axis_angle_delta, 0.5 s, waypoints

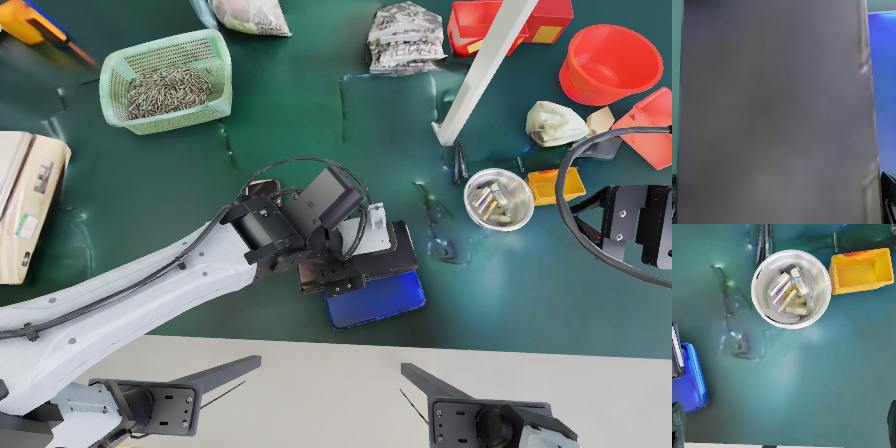R 278 -346 309, 47 3 -88, 4 -100 -1, 98. L 276 -63 91, 8 -46 -88, -97 -24 3, 97. Camera 152 -50 619, 32 4 -95, 4 -100 -2

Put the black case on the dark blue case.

right position: 0.0 0.0 0.0
left position: 0.3 -1.7 1.8; rotation: -0.47 -0.43 0.77 5.3; gripper: 8.3
